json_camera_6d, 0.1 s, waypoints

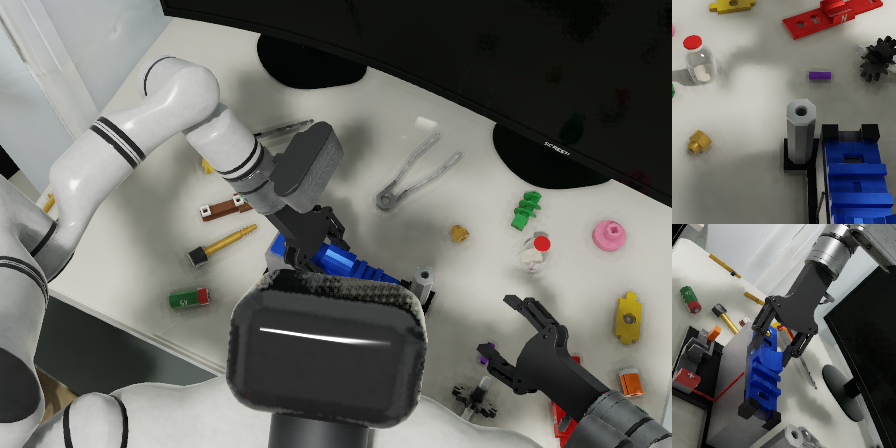R 192 120 816, -54 -50 68, 36 -87 -34, 62. L -7 46 936, 48 58 66, -46 81 -37, 44. Camera 981, 0 -42 -91
{"right": {"position": [0.192, 0.120, 0.816], "rotation": [-0.760, -0.061, -0.646, 0.362, -0.866, -0.344], "gripper": 0.062}, "left": {"position": [-0.007, 0.046, 0.936], "rotation": [0.747, 0.120, -0.654, -0.456, 0.808, -0.373], "gripper": 0.044}}

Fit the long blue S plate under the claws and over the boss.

{"right": {"position": [0.192, 0.120, 0.816], "rotation": [-0.759, -0.060, -0.648, 0.362, -0.867, -0.343], "gripper": 0.062}, "left": {"position": [-0.008, 0.049, 0.945], "rotation": [0.716, 0.076, -0.694, -0.450, 0.810, -0.376], "gripper": 0.000}}
